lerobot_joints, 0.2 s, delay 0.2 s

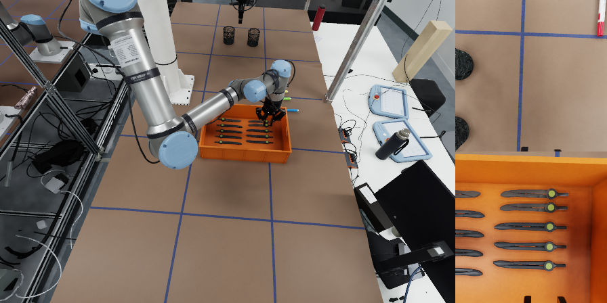R joints 57 -66 99 -94 126 -49, 566 -386 167, 0 0 -100, 100 1 0, 31. L joints -52 -106 -131 -66 -124 -51, 406 352 276, 0 -1 -100, -1 -100 1, 30. Camera 394 -1140 1009, -1 56 -83, 100 6 3
{"right_j1.pos": 57.3, "right_j2.pos": -66.4, "right_j3.pos": 99.1, "right_j4.pos": -93.9, "right_j5.pos": 126.0, "right_j6.pos": -49.4, "right_grip.pos": 35, "left_j1.pos": -51.7, "left_j2.pos": -106.4, "left_j3.pos": -130.9, "left_j4.pos": -65.9, "left_j5.pos": -123.7, "left_j6.pos": -50.9, "left_grip.pos": 35}

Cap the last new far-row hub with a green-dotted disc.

{"right_j1.pos": 60.7, "right_j2.pos": -74.0, "right_j3.pos": 121.6, "right_j4.pos": -111.0, "right_j5.pos": 127.6, "right_j6.pos": -53.0, "right_grip.pos": 35, "left_j1.pos": -51.7, "left_j2.pos": -106.4, "left_j3.pos": -130.9, "left_j4.pos": -65.9, "left_j5.pos": -123.7, "left_j6.pos": -50.9, "left_grip.pos": 35}
